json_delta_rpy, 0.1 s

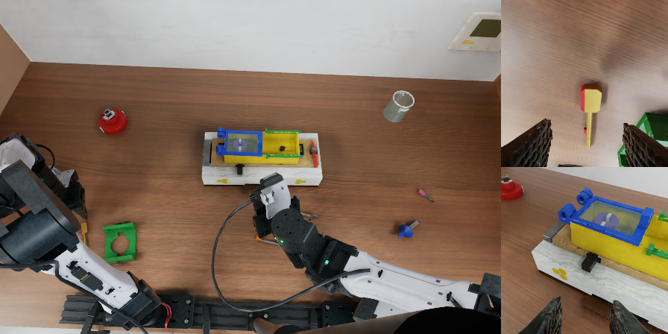R 243 6 165, 81 46 -37, 49 -87 0, 29. L 204 463 54, -24 -9 -97, 33 -94 0, 45. Camera -32 33 836, 45 0 -89, 3 -100 2

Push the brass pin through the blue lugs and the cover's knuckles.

{"right": {"grip": 0.34}, "left": {"position": {"x": -1.3, "y": -1.0, "z": -4.1}, "rotation": {"roll": -0.3, "pitch": 0.1, "yaw": 0.1}}}
